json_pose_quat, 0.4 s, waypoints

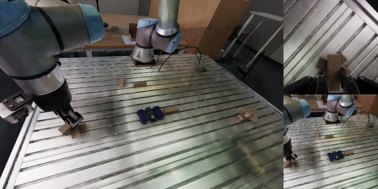R 449 -398 57, -1 0 -100, -74 -67 1, 25. Camera 688 -270 415, -64 29 -72, 29 95 12
{"arm": {"position": [0.449, -0.398, 0.057], "rotation": [0.003, 0.913, -0.407, -0.004], "gripper": 0.025}}

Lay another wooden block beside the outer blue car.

{"arm": {"position": [0.437, -0.312, 0.081], "rotation": [0.005, 0.836, -0.549, -0.001], "gripper": 0.000}}
